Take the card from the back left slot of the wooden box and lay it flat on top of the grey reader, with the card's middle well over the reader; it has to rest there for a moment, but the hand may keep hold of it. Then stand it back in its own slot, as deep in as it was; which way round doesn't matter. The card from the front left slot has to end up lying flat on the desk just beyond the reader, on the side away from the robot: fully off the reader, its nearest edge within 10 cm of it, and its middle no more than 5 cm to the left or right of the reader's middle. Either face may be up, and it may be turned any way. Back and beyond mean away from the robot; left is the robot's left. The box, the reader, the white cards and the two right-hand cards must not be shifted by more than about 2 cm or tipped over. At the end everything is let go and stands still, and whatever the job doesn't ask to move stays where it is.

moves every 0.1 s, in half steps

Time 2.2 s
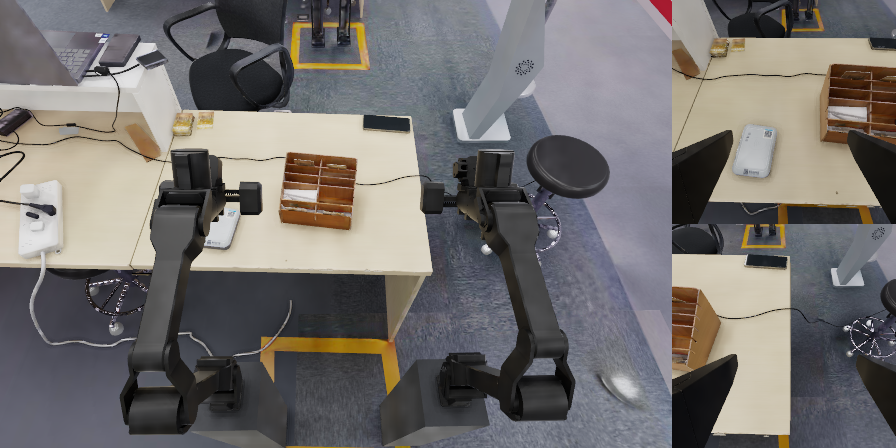C557 R569661384502567574600500498087 L443660378498565576600506498086

L513508511504502499489
L524514523508502500489
L549530545516504500500
L566540563522506498500
L579550574526508497500
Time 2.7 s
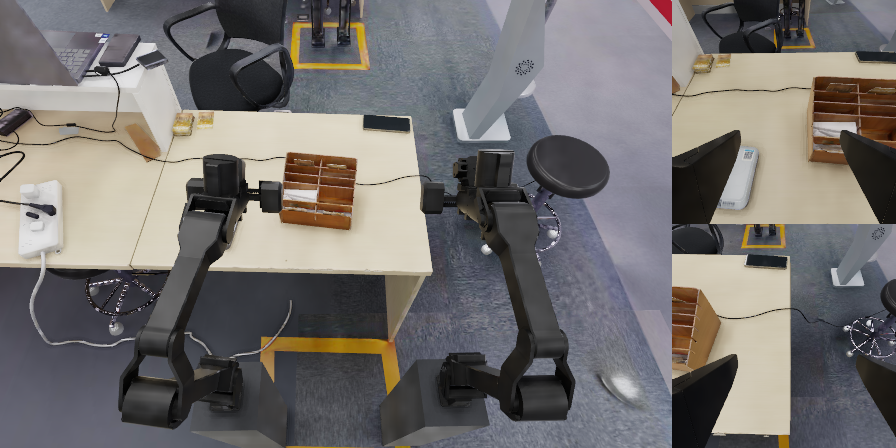C557 R569661384502567574600500498087 L454667388501556583600506494075

L582550576526506497500
L584550577526506497500
L584548575528508497500
L578550577526508497500
L576554577524508498500
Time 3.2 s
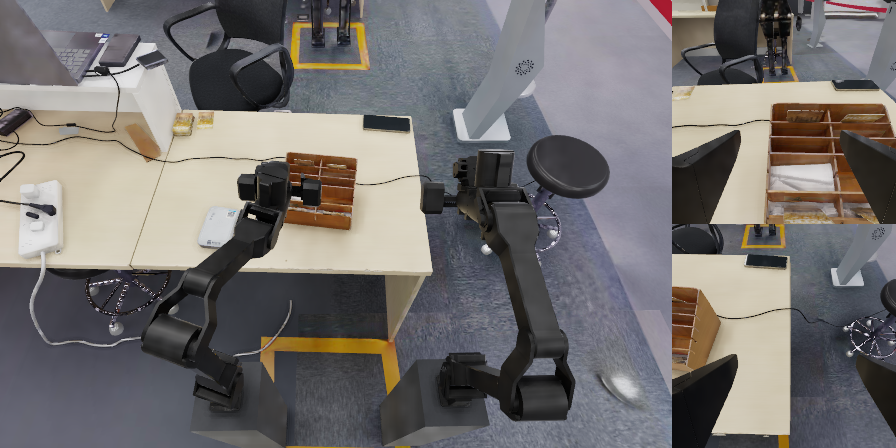C557 R569661384502567574600500498087 L473678405508537593599506490075

L557554574518504497500
L537554569512502497500
L517540551
L507528533
L502514516
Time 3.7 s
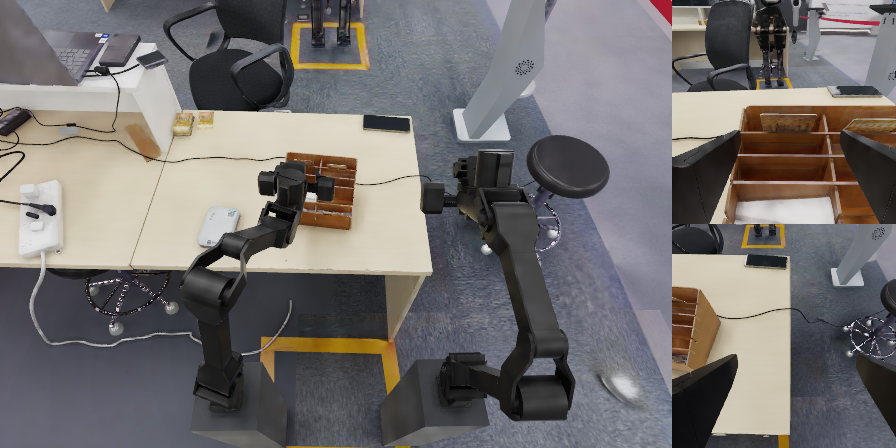C557 R569661384502567574600500498087 L481691420509529595599505489075

L502504506
hold
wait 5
L501504512
L502510524
L503512534
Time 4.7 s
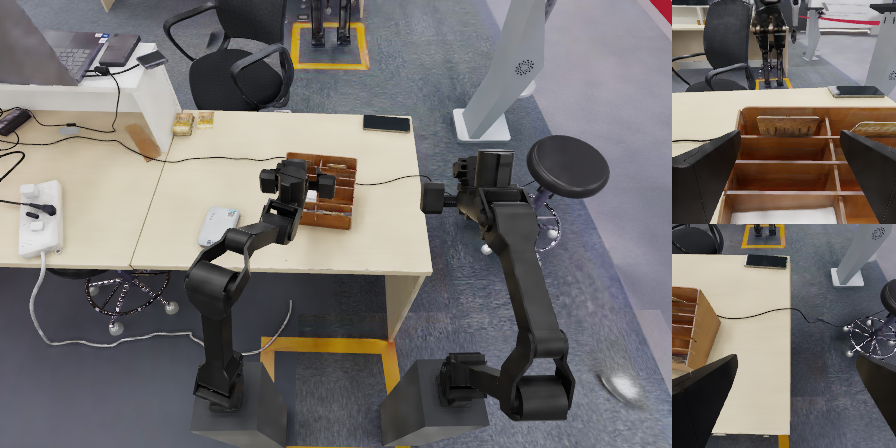C557 R569661384502567574600500498087 L482692423510529595599505488075

L504512540
L503510534501502502495
L503506526500502500495
L502504514500500500495
L499500504500500500495
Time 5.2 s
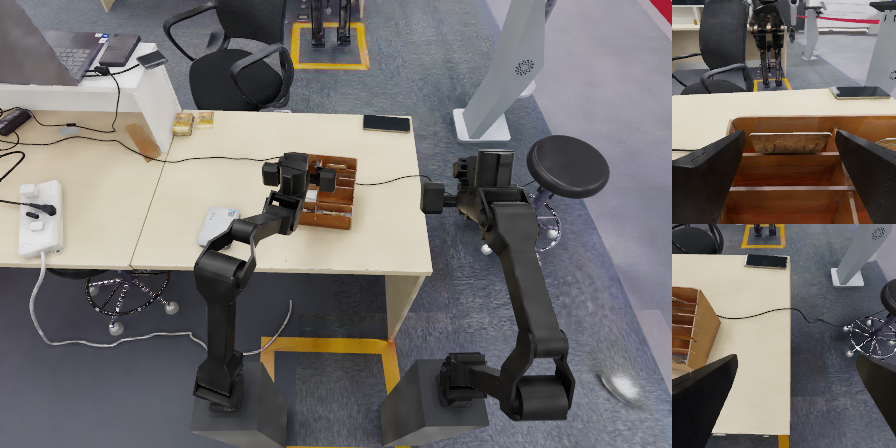C557 R569661384502567574600500498087 L483694430511529595599506487065

L500500500500500500495
L500502500500500500495
L500500500500500500495
L500500500500500500495
L500500500500500500495
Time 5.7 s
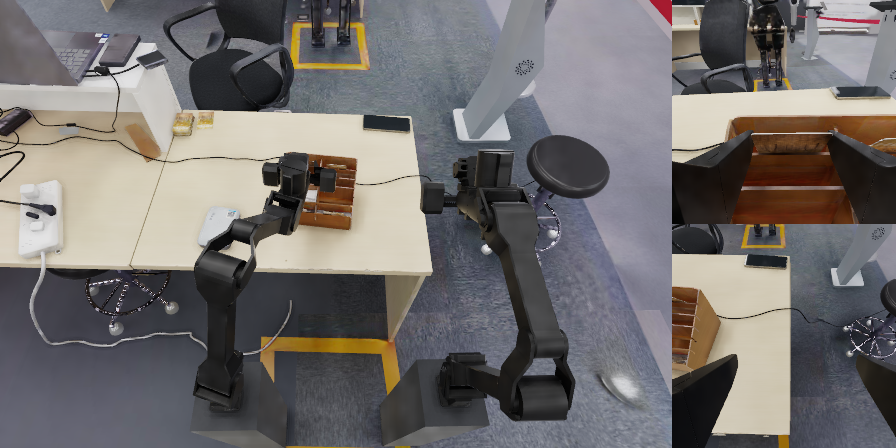C557 R569661384502567574600500498087 L483694430511529595599506487054

L500500500500500500495
L500500500500500500495
L500500500500500500495
L500500500500500500495
L500500500500500500507
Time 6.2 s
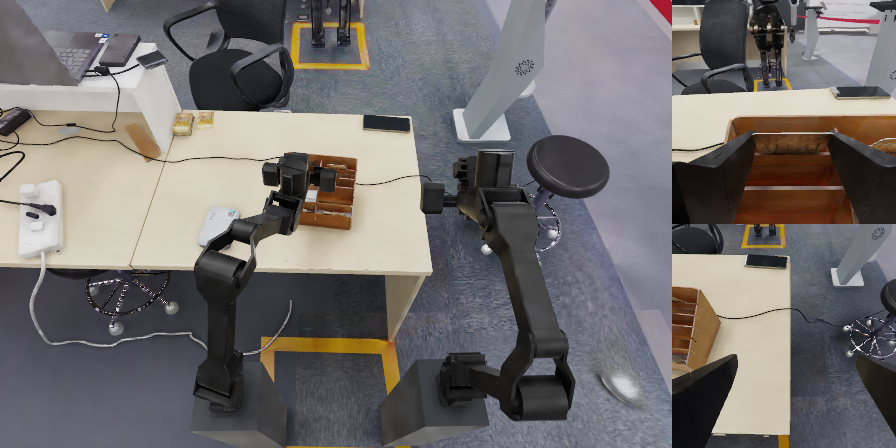C557 R569661384502567574600500498087 L483694430511529595599506487051

hold
hold
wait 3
L499482496
L500464492
L499438488
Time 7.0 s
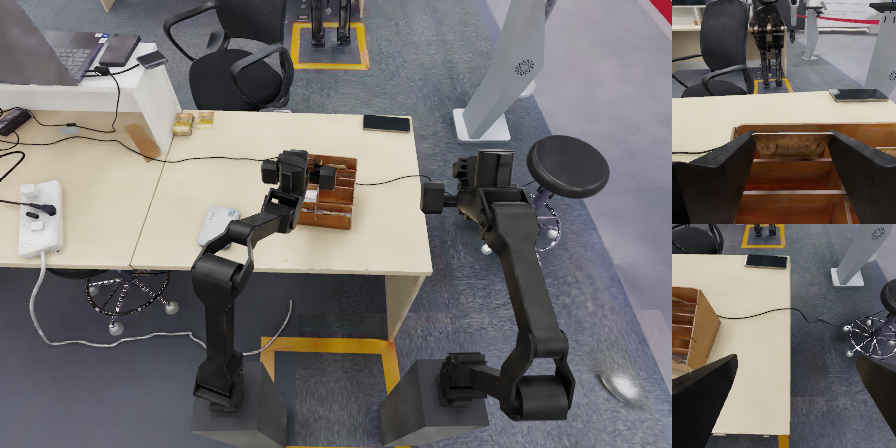C557 R569661384502567574600500498087 L482690429511529595599506487051

L498422484
L495420481500500506500
L490422478499500513500
L476456471496502538500
L462486466491502562500
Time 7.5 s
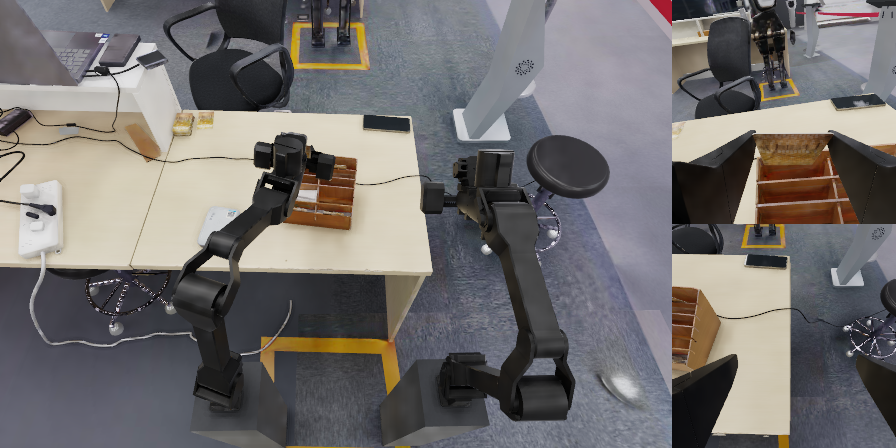C557 R569661384502567574600500498087 L480674423507532594596522485051

L456504464488504571500
L454506465485506570500
L456504466483510569500
L458508465480512567500
L456508464480514565500
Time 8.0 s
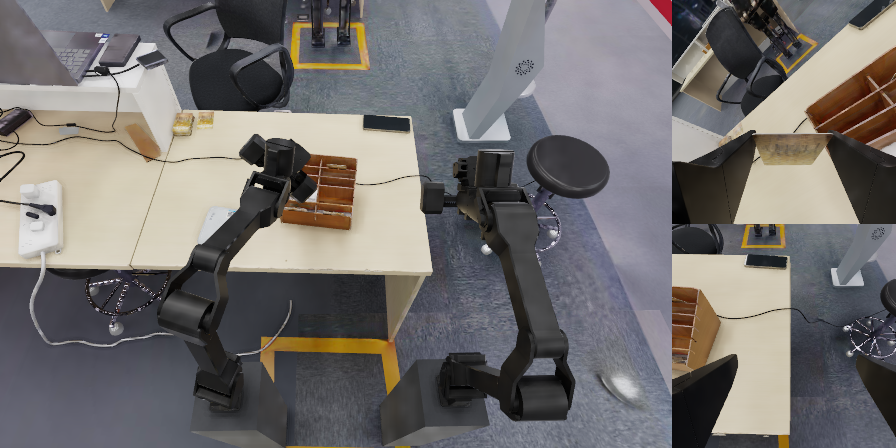C557 R569661384502567574600500498087 L469676414492546589565570470051

L456512464480516565500
L456520466477518564500
L456522466475518562500
L458526465472520559500
L456528464471522557500
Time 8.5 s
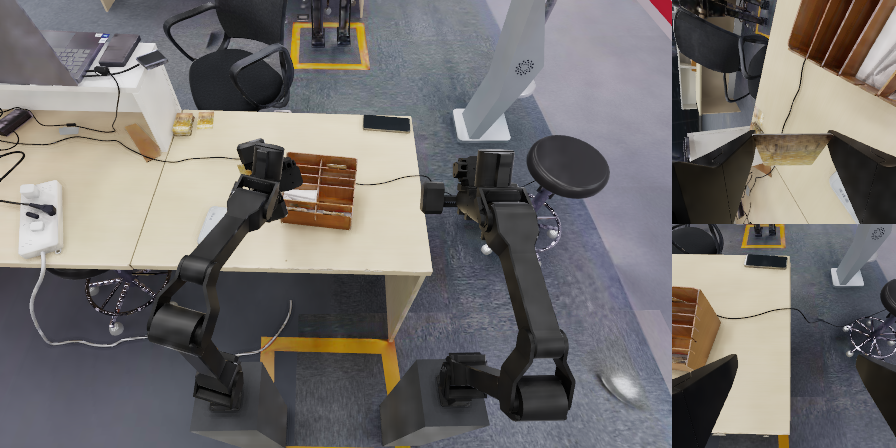C557 R569661384502567574600500498087 L459682405480557580516582446051

L457532464470524553500
L458536465470524553500
L458540465469526549500
L458542465469528547500
L460544467468530545500
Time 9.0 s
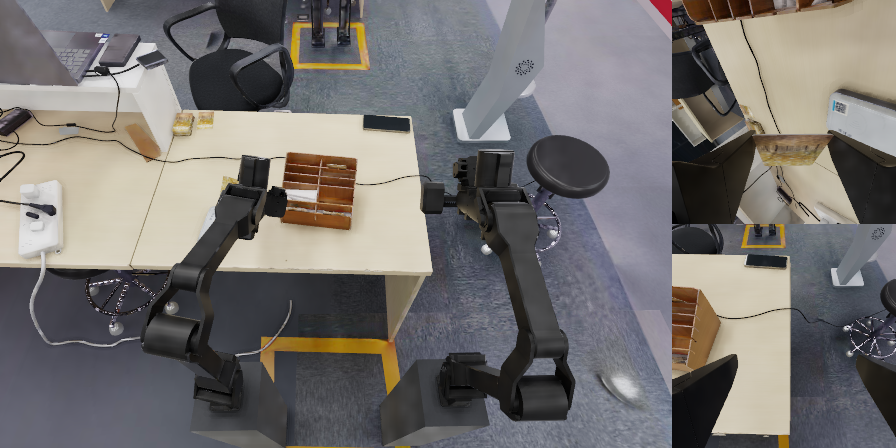C557 R569661384502567574600500498087 L448692395472566569468562428051

L460546467466532544500
L458544465465534542500
L458544465467534540500
L460544467466536536500
L460544465465536534500
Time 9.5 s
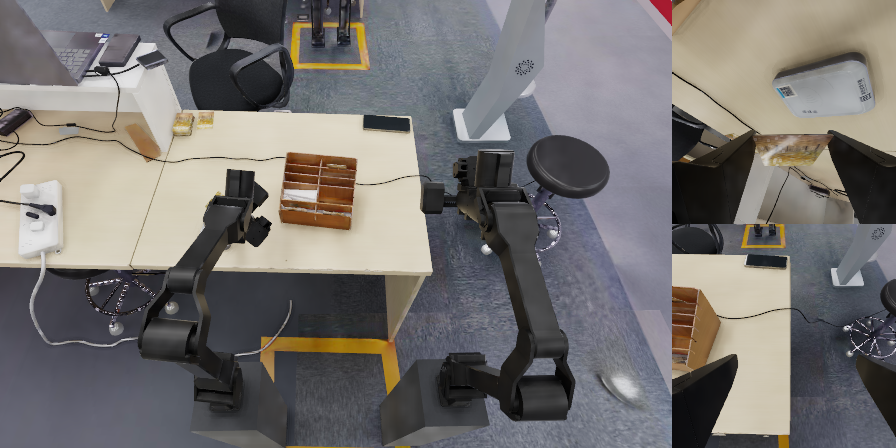C557 R569661384502567574600500498087 L437703385468575558431524431051

L462552466466534529500
L465558470470534526500
L474564478478526520500
L481570484483518515500
L490558492489510507500
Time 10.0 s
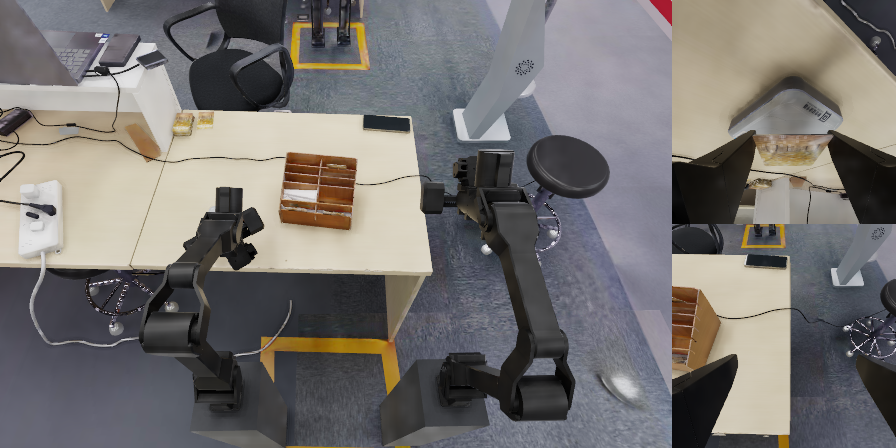C557 R569661384502567574600500498087 L430718379467581549415497447051

L493540496495506503500
L497520497
L498506499
hold
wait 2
L501504502
